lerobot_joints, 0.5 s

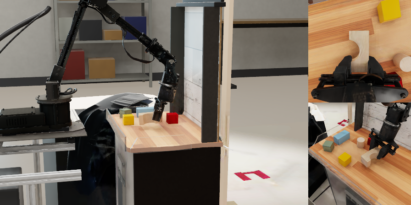R joints -4 23 18 6 64 6, 293 -20 40, -23 8 -97, 26 97 2, 29. Camera -47 -1340 357, 24 95 -20, 97 -24 -1
{"j1.pos": -4.3, "j2.pos": 22.6, "j3.pos": 18.1, "j4.pos": 5.6, "j5.pos": 64.0, "j6.pos": 5.9, "grip.pos": 52}

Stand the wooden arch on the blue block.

{"j1.pos": -5.6, "j2.pos": 13.3, "j3.pos": 26.0, "j4.pos": 3.3, "j5.pos": 52.5, "j6.pos": -12.4, "grip.pos": 0}
